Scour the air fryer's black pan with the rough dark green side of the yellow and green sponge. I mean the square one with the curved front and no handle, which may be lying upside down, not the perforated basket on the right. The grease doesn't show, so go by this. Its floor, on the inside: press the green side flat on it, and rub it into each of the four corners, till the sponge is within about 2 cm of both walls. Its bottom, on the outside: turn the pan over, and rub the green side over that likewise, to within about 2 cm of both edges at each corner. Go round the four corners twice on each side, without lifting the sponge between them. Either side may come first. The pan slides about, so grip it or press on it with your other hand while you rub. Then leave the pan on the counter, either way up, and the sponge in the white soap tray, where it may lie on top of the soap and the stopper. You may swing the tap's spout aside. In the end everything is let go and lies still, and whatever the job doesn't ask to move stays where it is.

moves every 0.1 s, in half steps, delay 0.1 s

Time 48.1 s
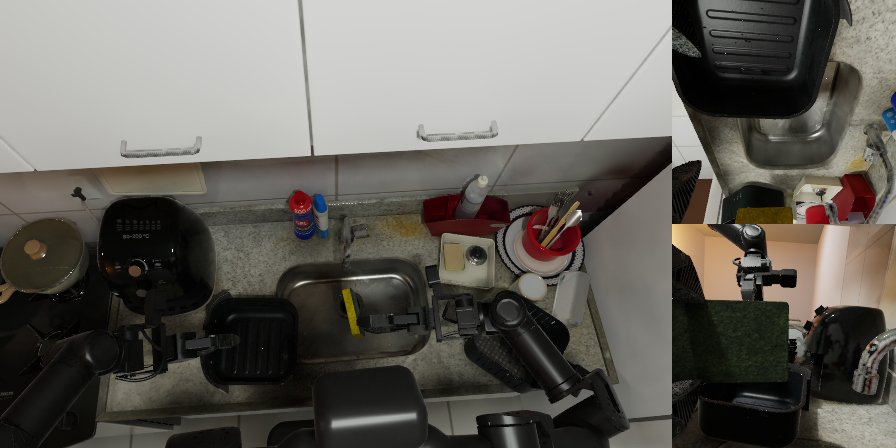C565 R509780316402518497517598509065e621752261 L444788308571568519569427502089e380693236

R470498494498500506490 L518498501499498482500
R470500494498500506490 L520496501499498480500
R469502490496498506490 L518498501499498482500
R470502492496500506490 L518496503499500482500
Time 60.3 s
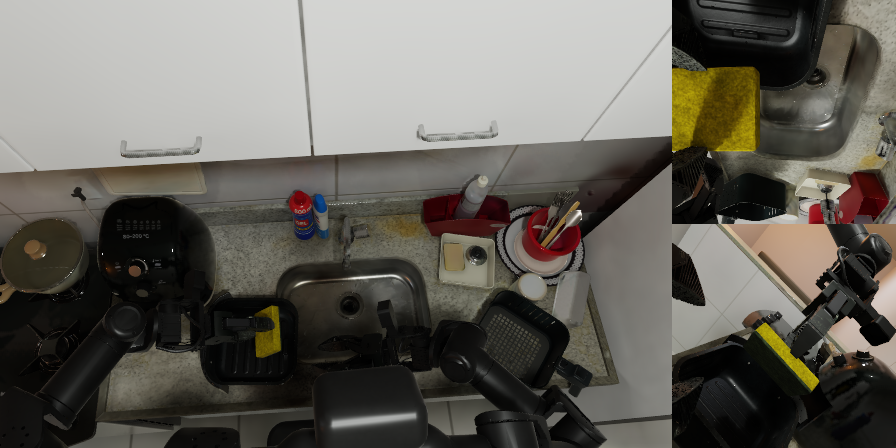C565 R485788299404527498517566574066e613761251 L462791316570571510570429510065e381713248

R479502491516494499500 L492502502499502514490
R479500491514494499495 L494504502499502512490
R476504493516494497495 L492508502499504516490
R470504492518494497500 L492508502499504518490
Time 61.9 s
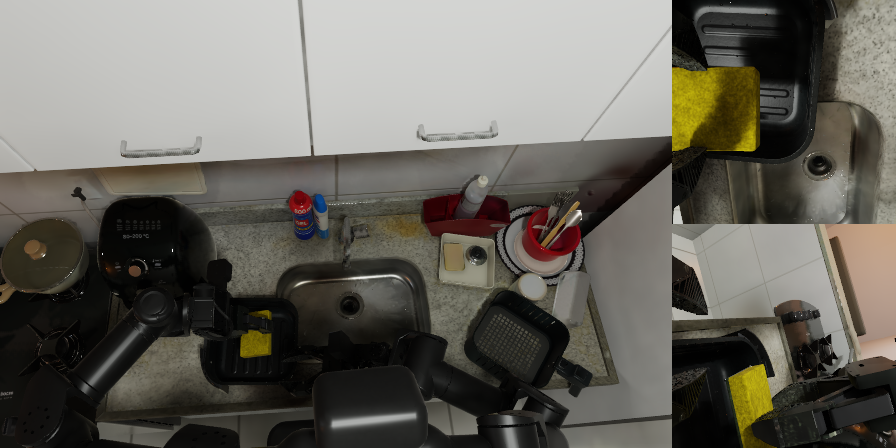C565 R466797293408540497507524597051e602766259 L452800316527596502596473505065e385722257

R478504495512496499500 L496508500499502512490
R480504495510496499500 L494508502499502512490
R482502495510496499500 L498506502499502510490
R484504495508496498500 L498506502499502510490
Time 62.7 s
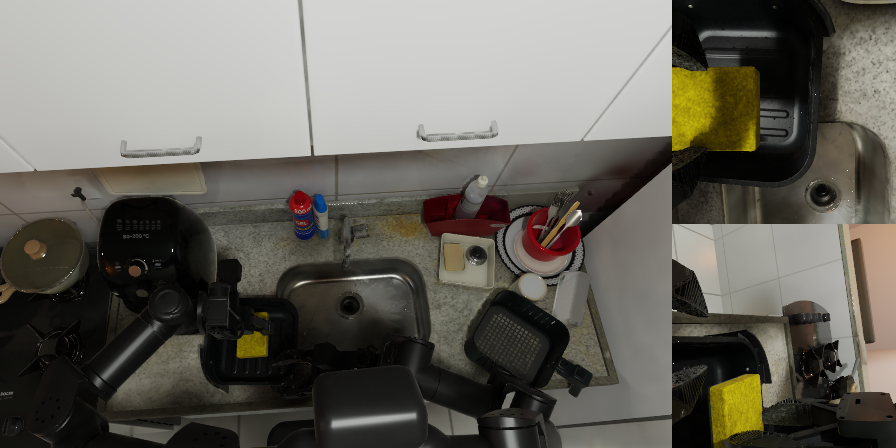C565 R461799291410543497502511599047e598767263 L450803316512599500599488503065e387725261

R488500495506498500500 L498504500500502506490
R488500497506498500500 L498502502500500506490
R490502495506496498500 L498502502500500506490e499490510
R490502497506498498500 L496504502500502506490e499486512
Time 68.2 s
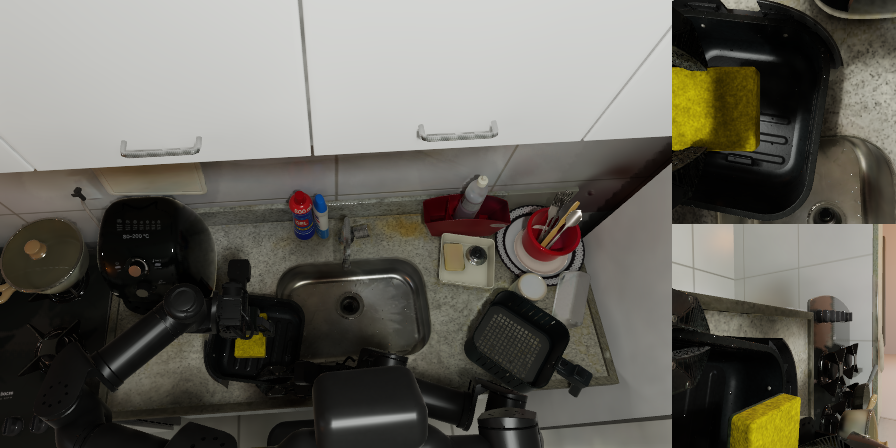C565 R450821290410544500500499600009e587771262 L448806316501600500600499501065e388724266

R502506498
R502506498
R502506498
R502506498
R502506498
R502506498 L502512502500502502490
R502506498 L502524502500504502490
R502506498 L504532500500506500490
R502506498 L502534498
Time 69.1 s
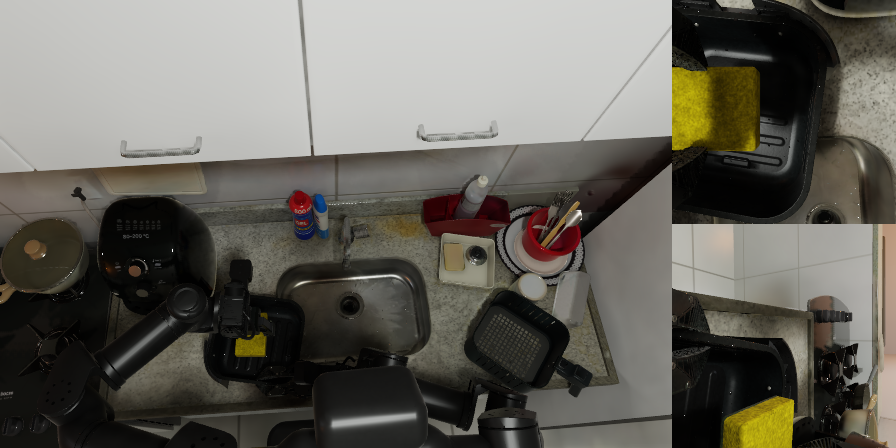C565 R450821290410544500500499600009e587771262 L448808317500600501600500500065e389725267

R502506498 L502532498498506500490
R502506498 L504532498498506500490
R502506498 L504526498498504500490e505500512
R502506498 L500526500e505498512
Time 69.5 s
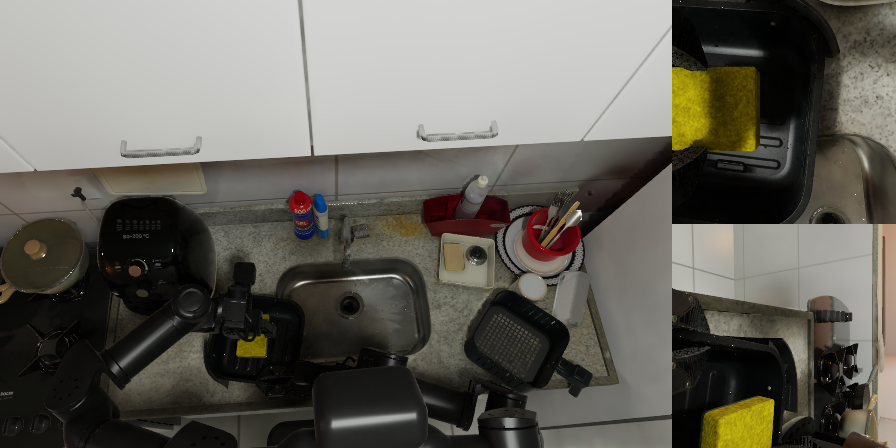C565 R450821290410544500500499600009e587771262 L448814318500600500600500496065e390727268

R502506498 L494524508
R502506498 L496528508
R502506498 L498530506
R502506498 L496532504
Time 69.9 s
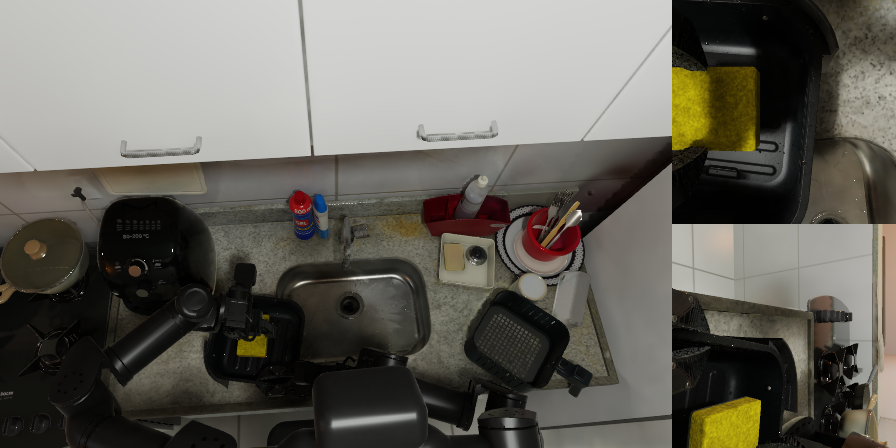C565 R450821290410544500500499600009e587771262 L447819319500600501600500496065e391727269

R502506498 L496524502
R502506498 L496522502498496500490
R502506498 L496526506
R502506498 L494528508500496500490
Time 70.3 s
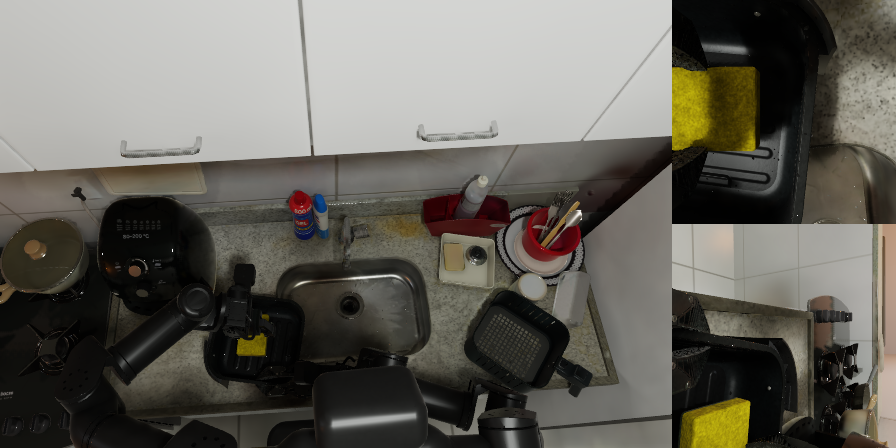C565 R450821290410544500500499600009e587771262 L446824321500600500600500497065e392729270

R502506498 L494526506498496500490
R502506498 L494524504498494500490
R502506498 L496520504
R502506498 L496520502
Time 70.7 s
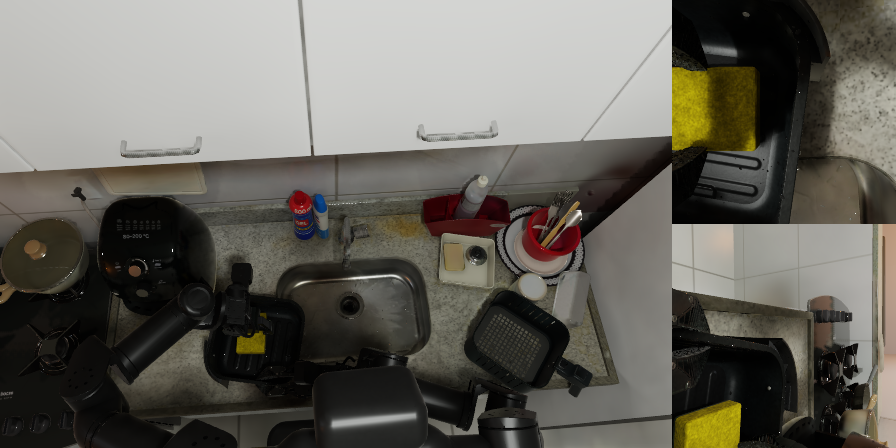C565 R450821290410544500500499600009e587771262 L444828323500600500600500500065e393731271

R502506498 L498518502498498500490
R502506498 L498518500
R502506498 L500516500500498500490
R502506498 L498516500
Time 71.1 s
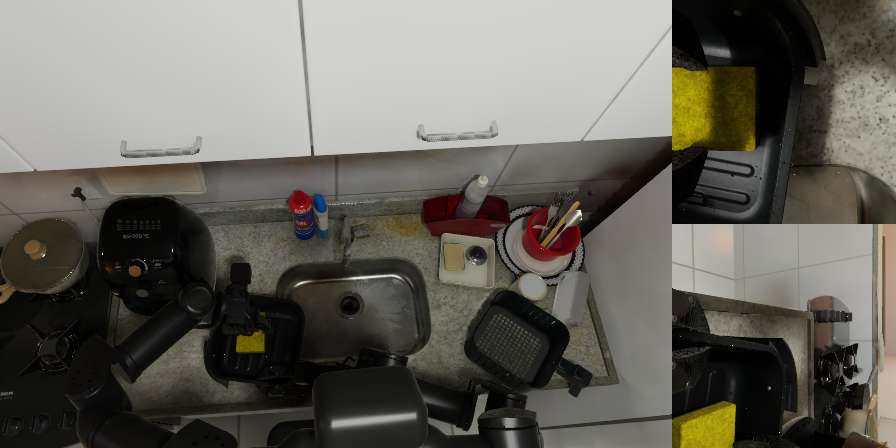C565 R450821290410544500500499600009e587771262 L443831324499600500600501502065e394732271

R502506498 L498514500498498500490
R502506498 L498512500
R502506498 L500510498
R502506498 L502512498
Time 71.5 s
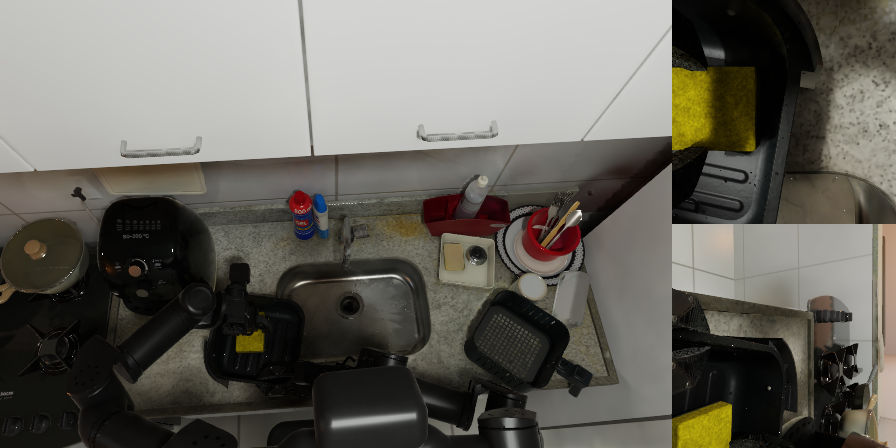C565 R450821290410544500500499600009e587771262 L443833325499600500600501503065e394733272

R502506498 L502512498
R502506498 L502512496500498500490
R502506498 L500512498
R502506498 L502512496
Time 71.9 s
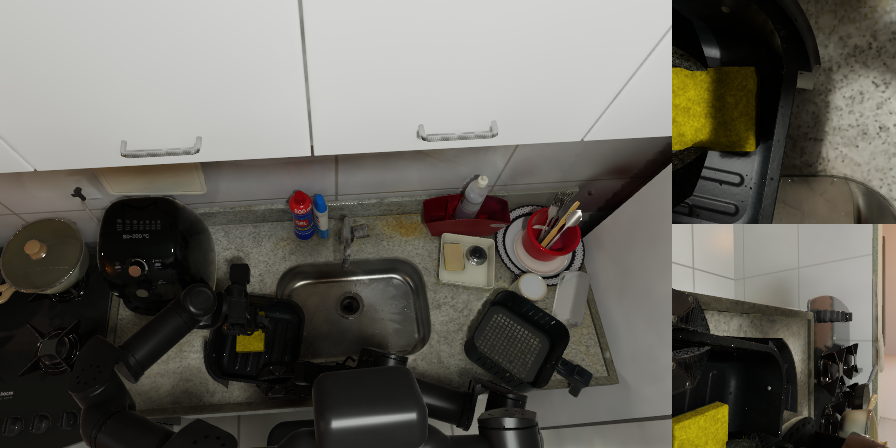C565 R450821290410544500500499600009e587771262 L443835325499600501600501504065e395733272

R502506498 L500512498
R502506498 L502512496
R502506498 L502512496
R502506498 L502512496
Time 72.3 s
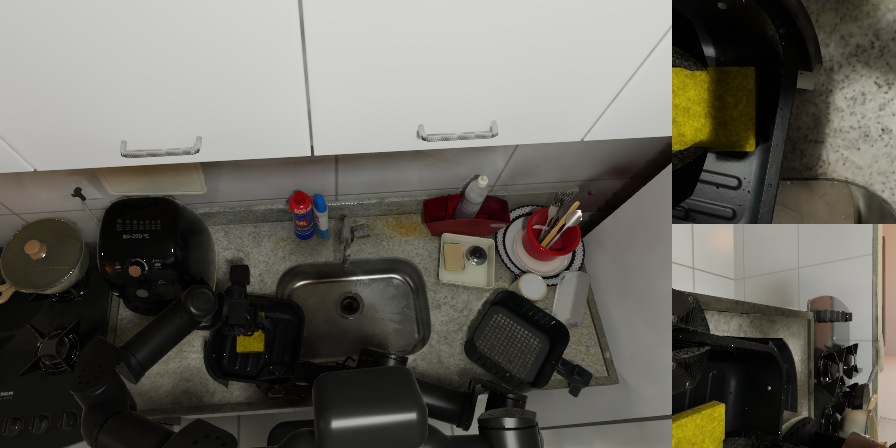C565 R450821290410544500500499600009e587771262 L442837325499600501600501504065e395734272

R502506498 L502508496
R502506498 L502504496
R502506498 L502504496
R502506498 L502504496
R502506498 L502504496
R502506498 L502502496
R502506498
R502504498
R502506498
R502506498 L494500508
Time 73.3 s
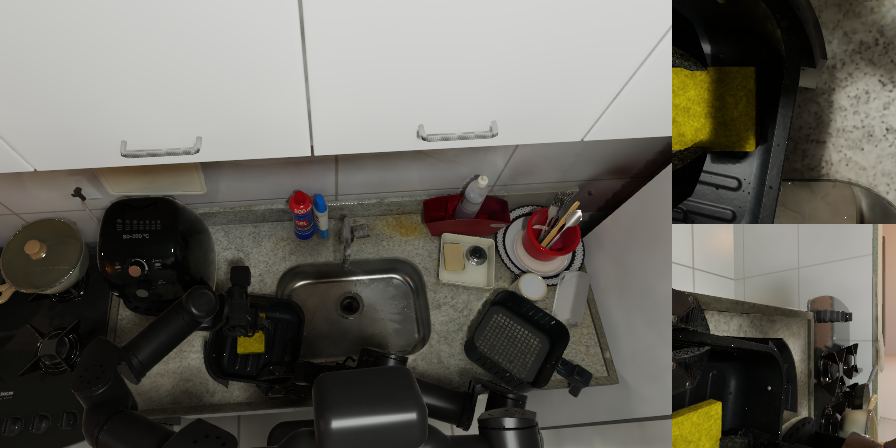C565 R450821290410544500500499600009e587771262 L443838325499600500600501504065e396734272

R502506498 L487500515
R502506498 L481500523
R502506498 L474500528
R502504498 L476498525
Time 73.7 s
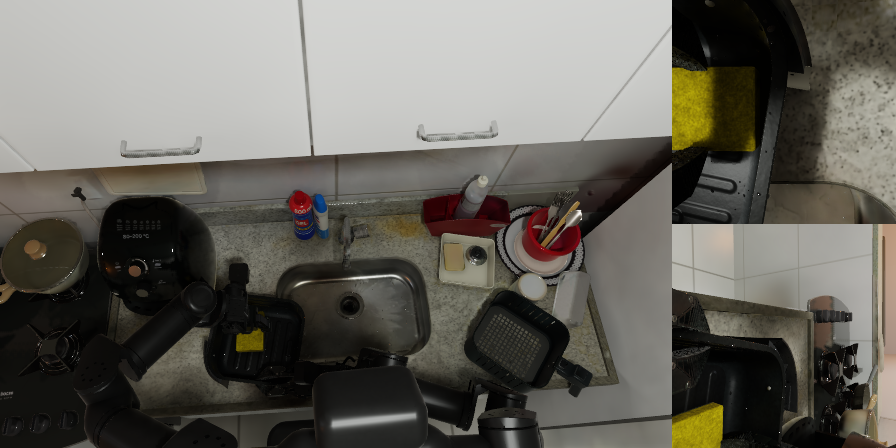C565 R450821290410544500500499600009e587771262 L441838327501600499600499504065e396734273

R502504498 L481496519
R502506498 L499498510500504502490
R502506498 L514498505500510502490
R502506498 L526498504502512500490
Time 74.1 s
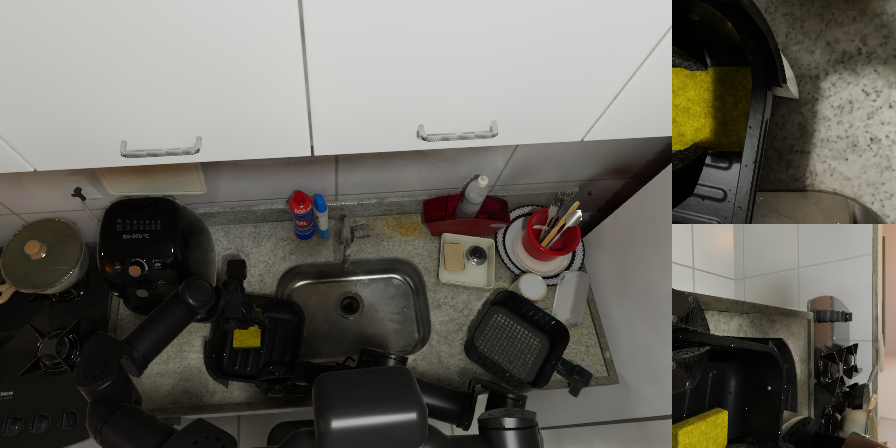C565 R450821290410544500500499600009e587771262 L440838329499600499600501502065e397734275

R502506498 L534498500502512498490
R502504498 L538498496500512498490
R502506498 L532498498500510498490
R502506498 L530498498500510498490
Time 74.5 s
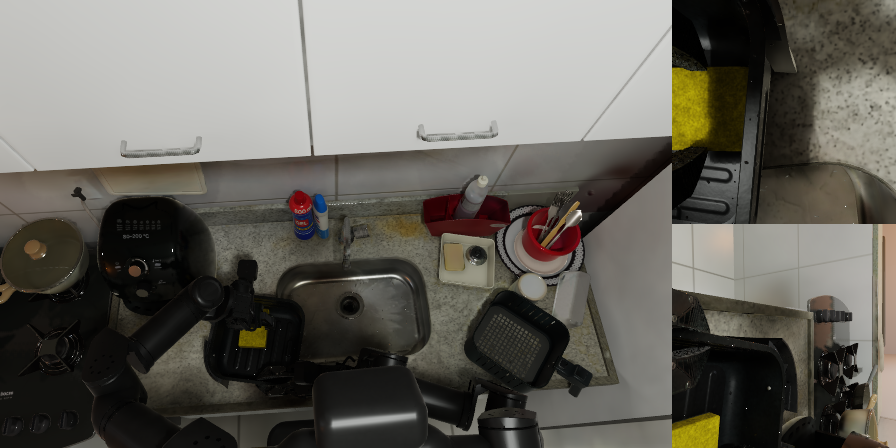C565 R450821290410544500500499600009e587771262 L445838328499600500600501495065e399735277

R502506498 L530498498500512500490
R502504498 L534498496500514500490
R502504498 L536498496500514498490
R502506498 L534498496500512498490
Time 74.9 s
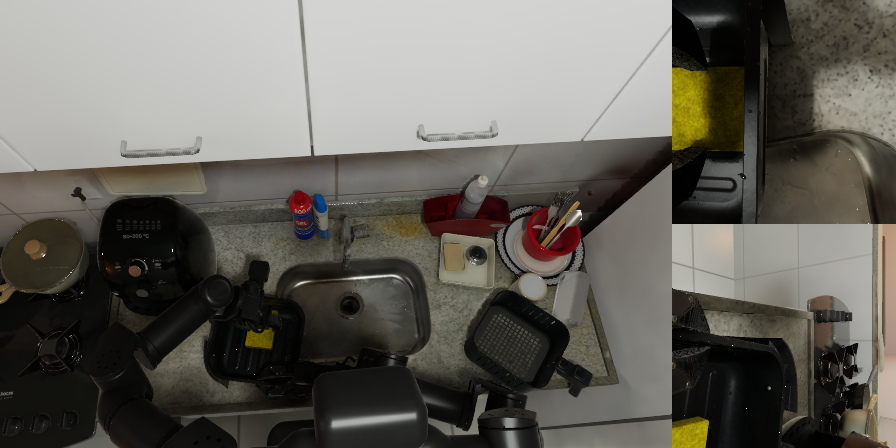C565 R450821290410544500500499600009e587771262 L450838328499600500599501487065e402737279

R502506498 L534498498500512500490e517516509
R502506498 L532500498500512500490e518516507
R502504498 L534502498500510498490
R502504498 L532500496500510498490
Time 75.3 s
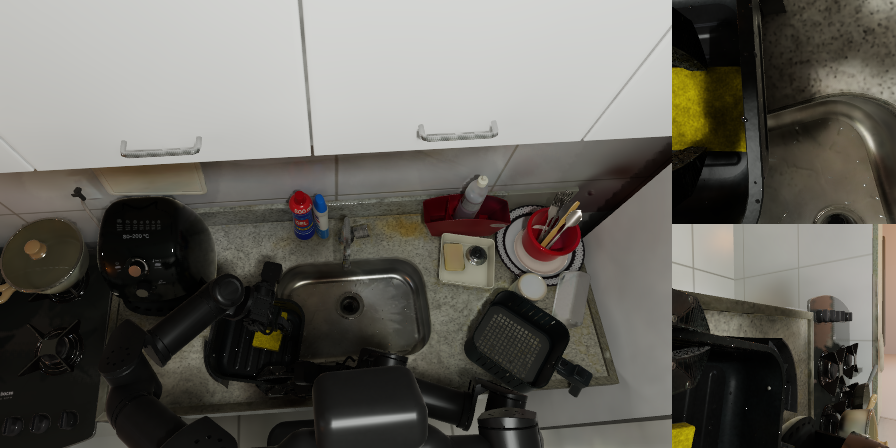C565 R450821290410544500500499600009e587771262 L456838327499600500598501479065e405739281

R502506498 L534500496500512498490
R502506498 L528498498500510498490
R502506498 L522498497500506498490
R502506496 L514498499500504498490
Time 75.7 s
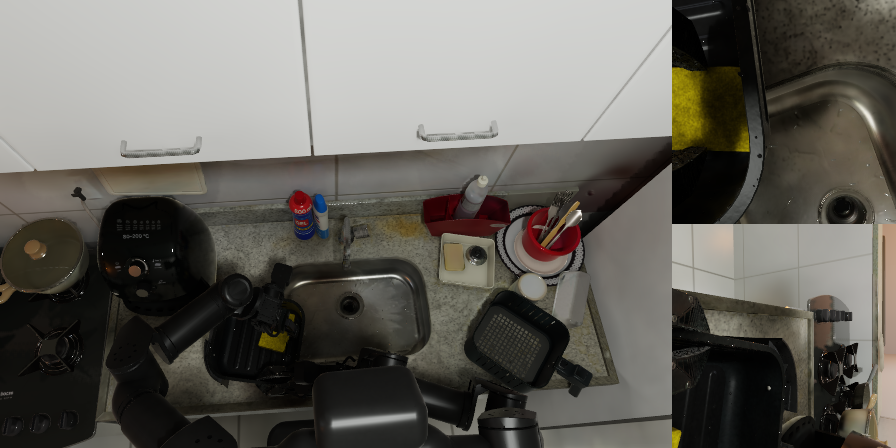C565 R450821290410544500500499600009e587771262 L461838326499600500596501473065e407740282

R502504496 L509498489500498500490
R502504496 L505498478500492500490
R502506496 L500500468500488498490
R502506496 L494502466498488498490
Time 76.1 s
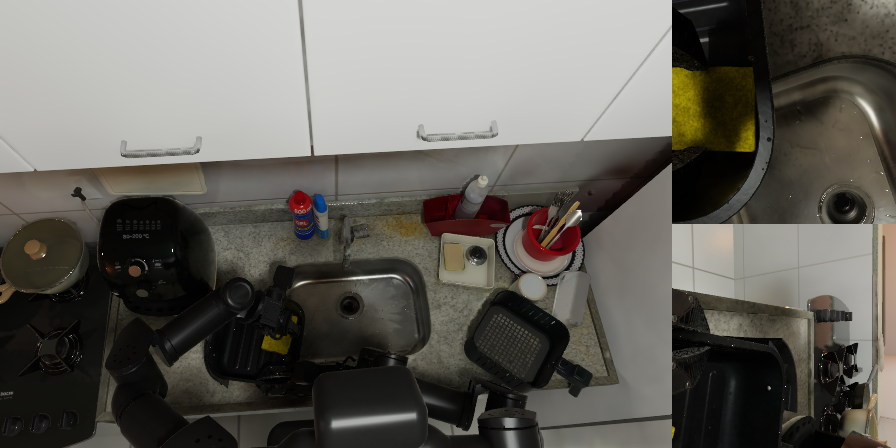C565 R450821290410544500500499600009e587771262 L462838324499600501597501476065e406740281

R502506496 L494502466498488500490
R502504496 L494502468500488502490
R502504496 L492502463500488500490
R502506496 L492502463498488500490
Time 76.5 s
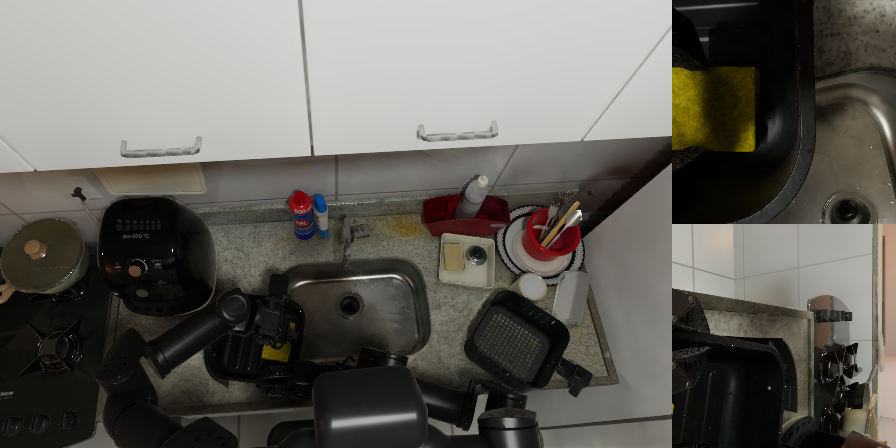C565 R450821290410544500500499600009e587771262 L462838319499600501599501485065e402741276

R502506496 L492504463498488500490
R502504496 L494504466498488500490
R502504496 L492504463498488500490
R502506496 L494502474498492500490
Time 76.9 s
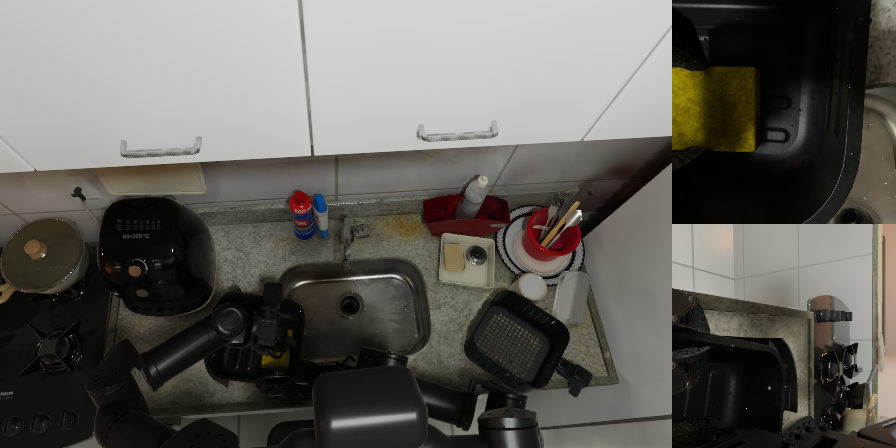C565 R450821290410544500500499600009e587771262 L461838313500600501600500494065e399741271

R502506496 L494502472498492500490
R502504496 L494502470498490502490
R502504496 L492502463498488502490
R502506496 L496504474498492500490
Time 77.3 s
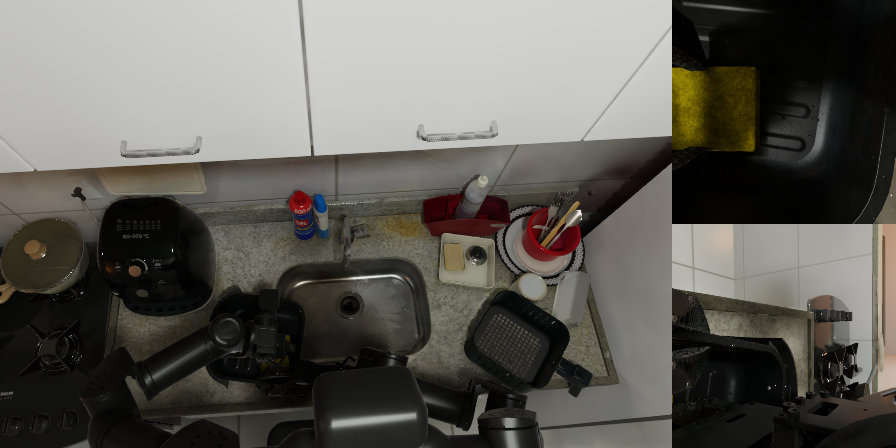C565 R450821290410544500500499600009e587771262 L460838309499600501600501501065e397740267

R502506496 L497504482
R502504496 L497502486
R502504496 L487502491500504500490
R502506498 L474502494500508500490
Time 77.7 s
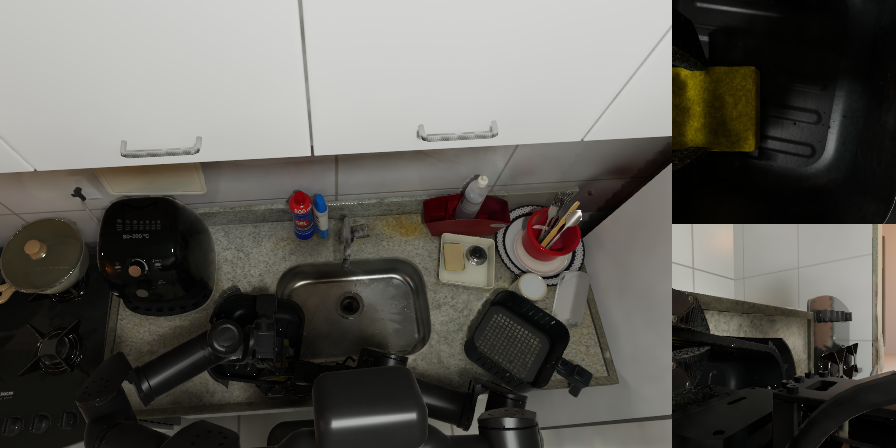C565 R450821290410544500500499600009e587771262 L460838306500600500600500503065e395740265

R502506500 L466502498498512502490
R502506500 L460502502498512502490
R502504500 L458504503500510502490
R502504500 L462504504500508504490
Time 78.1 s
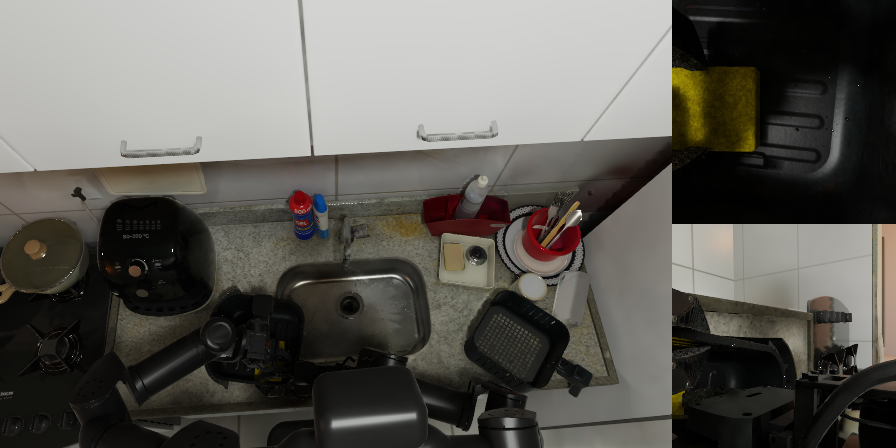C565 R450821290410544500500499600009e587771262 L456838306501600500600499495065e394738265

R504504500 L464502504500508504490
R504504500 L462502504500510502490
R502504500 L458502505502510502490
R502504500 L456502505502510504490
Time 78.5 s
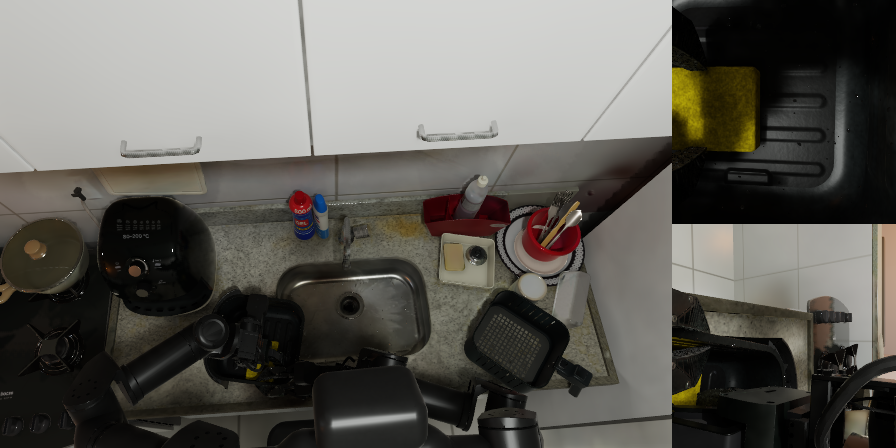C565 R450821290410544500500499600009e587771262 L451838306501600500599499488065e392735264

R502504500 L454502505500510504490
R502504500 L454500505500510504490
R502504500 L455500507500508504490
R502504500 L456500505500510504490
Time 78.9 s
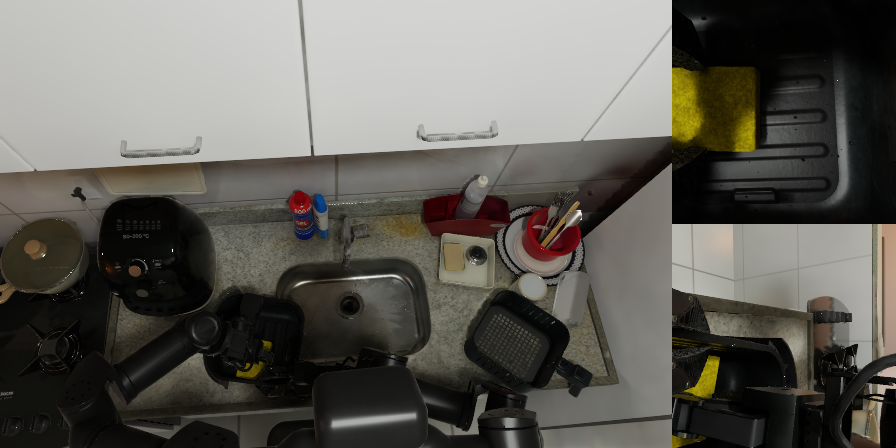C565 R450821290410544500500499600009e587771262 L445838307501600500598499480065e391733264

R502504500 L456500505502510504490e495496490
R502504500 L454500505502510504490e495496490
R504504500 L466504500500508502490
R504504500 L476502499
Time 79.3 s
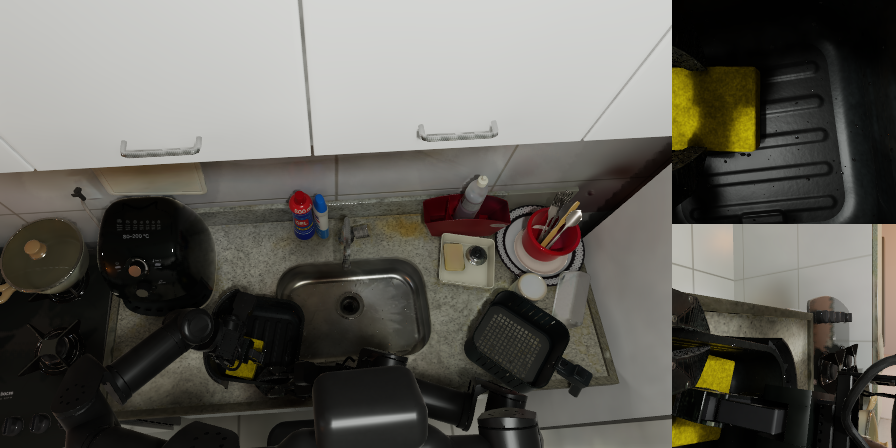C565 R450821290410544500500499600009e587771262 L439838308501600501596499473065e390732263

R502504500 L480500499
R502504500 L483500511498496504490
R504504500 L487502521498492504490
R504504500 L492502532500488502490
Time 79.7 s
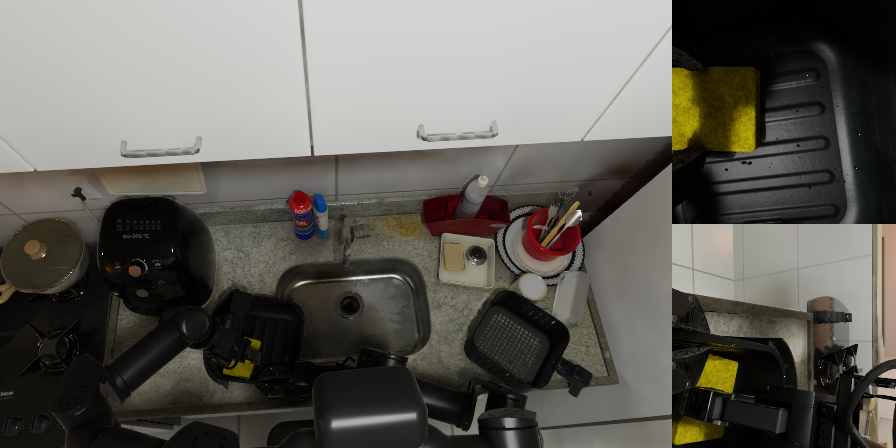C565 R450821290410544500500499600009e587771262 L437838309501600499596499474065e390732263

R502504500 L494500538502486502490
R502504500 L495498542504486502490
R502504498 L495496544504486502490
R502504498 L497494544504486502490
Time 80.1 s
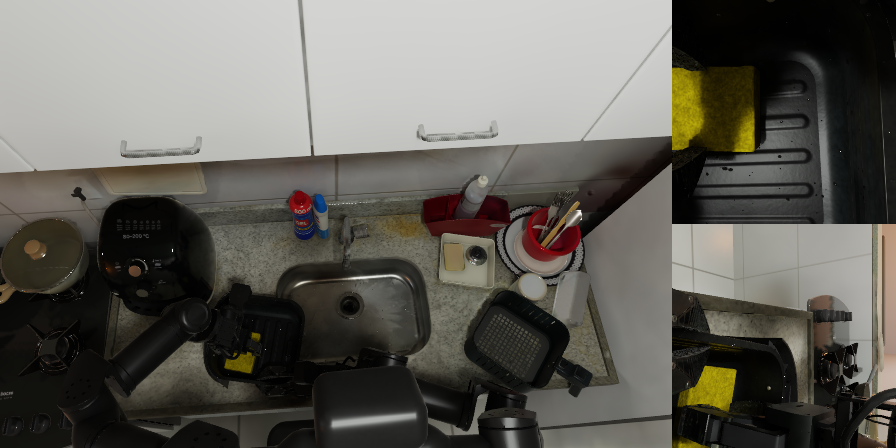C565 R450821290410544500500499600009e587771262 L437838313500600498598499481065e392733266

R502504498 L497492544504486502490
R502504498 L499494542504486500490
R502504498 L500496540502486500490
R502504498 L500496540502486502490
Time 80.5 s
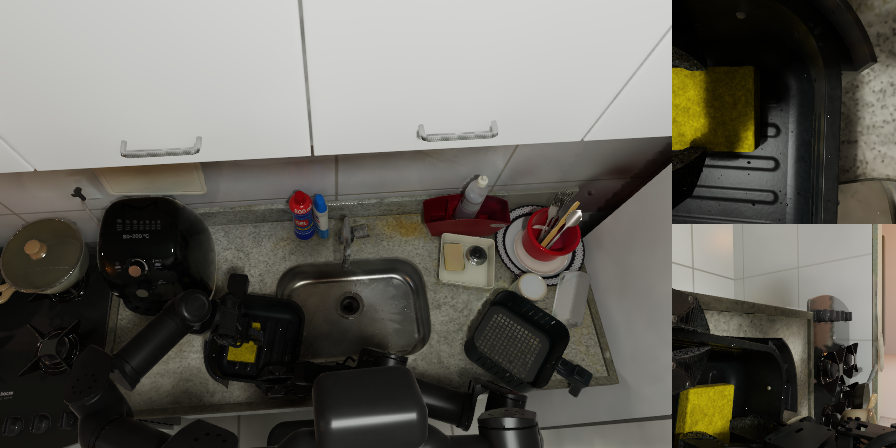C565 R450821290410544500500499600009e587771262 L438838319500600499600500491065e394735269

R502504498 L498496532504490502490
R502504498 L496496530504490500490
R502504498 L498498534502488500490
R502504498 L498498540502486502490
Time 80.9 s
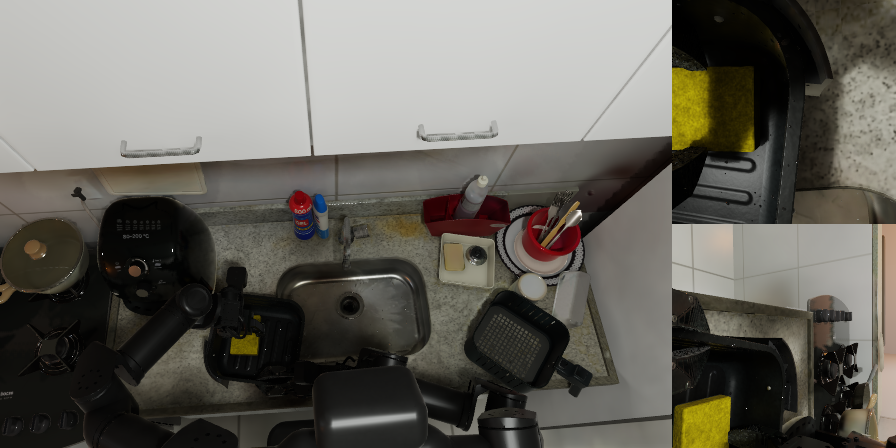C565 R450821290410544500500499600009e587771262 L439838324500600499600500498065e396736271

R502504498 L496496532502490502490
R502504498 L495496520502494502490
R502504498 L495496516e504508498
R502504498 L505496512502502500490
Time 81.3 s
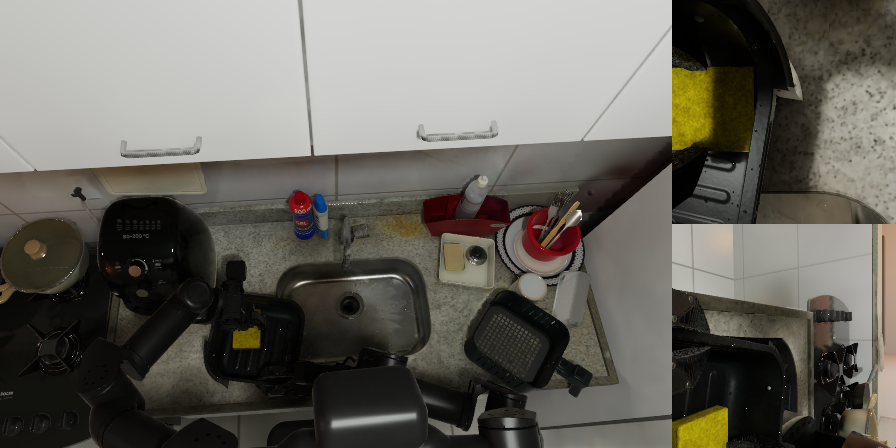C565 R450821290410544500500499600009e587771262 L439838328500600499600500503065e398737273

R502504498 L518498507502508500490
R502504498 L528498504502510500490
R502504498 L534498502502512498490
R502504498 L536498500500512498490
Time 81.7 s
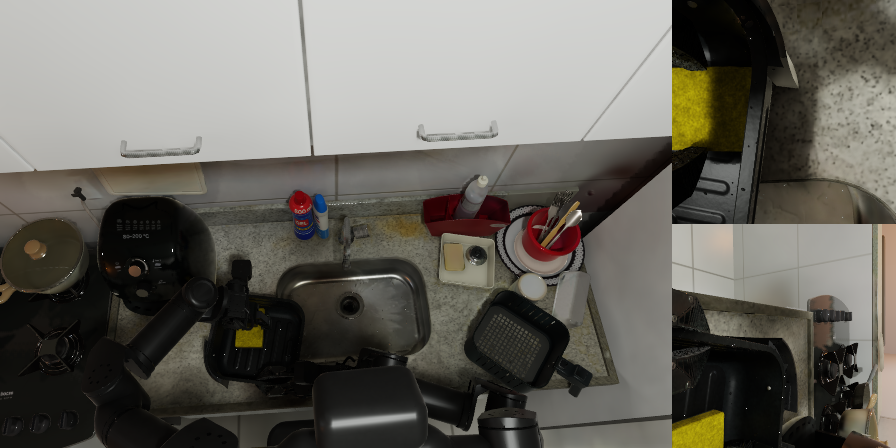C565 R450821290410544500500499600009e587771262 L442838328499600500600501498065e399739274

R502504498 L530498500500510498490
R502504498 L528498500500510500490
R502504498 L530498498500512500490
R502504498 L536498498500512498490
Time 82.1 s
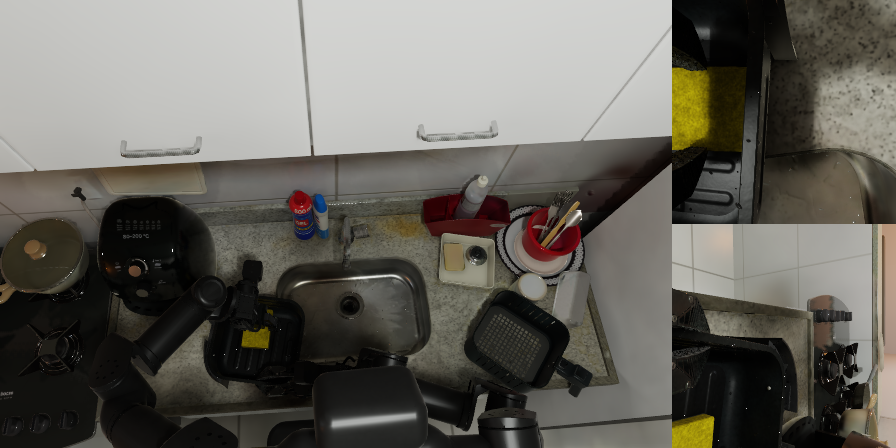C565 R450821290410544500500499600009e587771262 L447838328499600499600501491065e402740276

R502504498 L536498498500512498490
R502504498 L534498496502514500490
R502504498 L534498496502514500490
R502504498 L532498496500512498490
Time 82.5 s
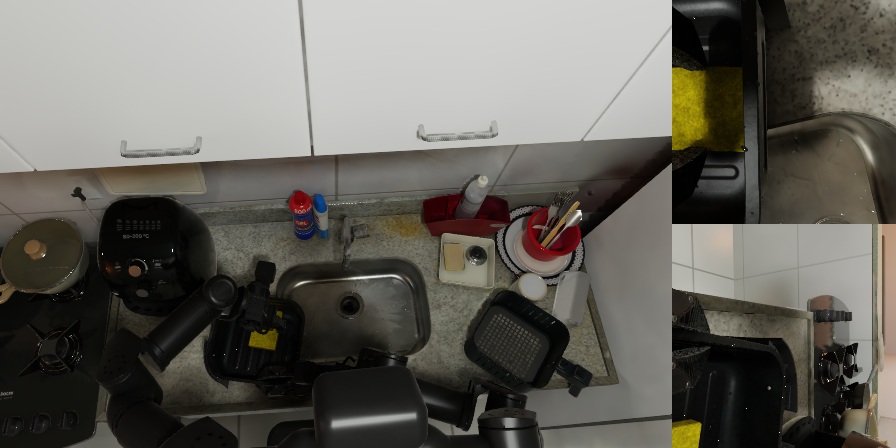C565 R450821290410544500500499600009e587771262 L453838327498600500599502483065e404741278

R502504498 L530498498500510498490
R502504498 L532498500500512498490
R502504498 L534500500500512500490
R502504498 L528498500500508500490e518514507
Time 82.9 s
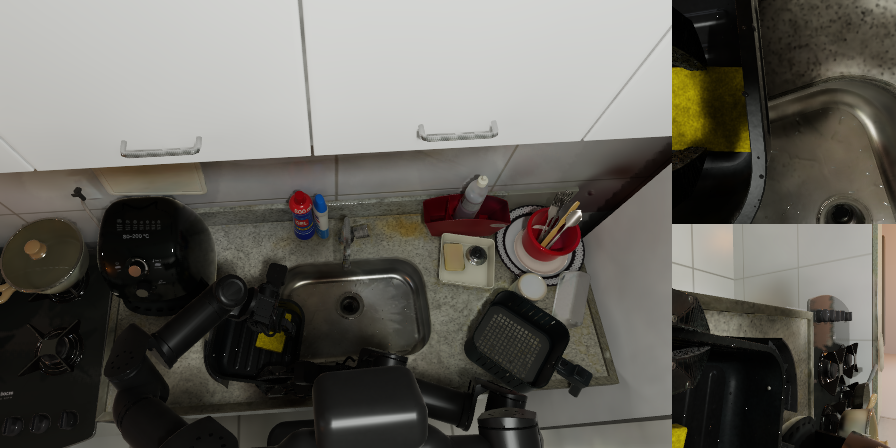C565 R450821290410544500500499600009e587771262 L459838326499600500597501475065e407743280

R502504498 L518498499500506498490
R502504498 L514498501
R502504498 L509498491500496498490
R502504498 L505498478500490498490
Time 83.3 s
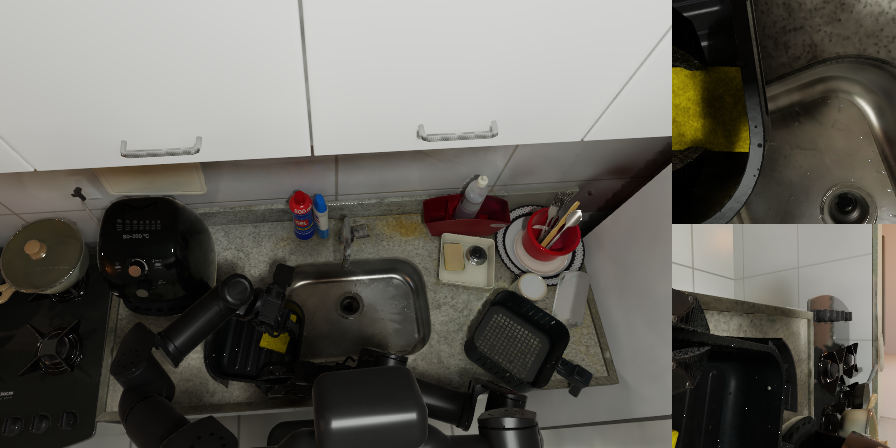C565 R450821290410544500500499600009e587771262 L461838326499600500596501472065e408744280

R502504498 L500500470500488498490
R502504498 L494502468500488500490
R502504498 L494504466500488500490
R502504498 L494504466498488500490
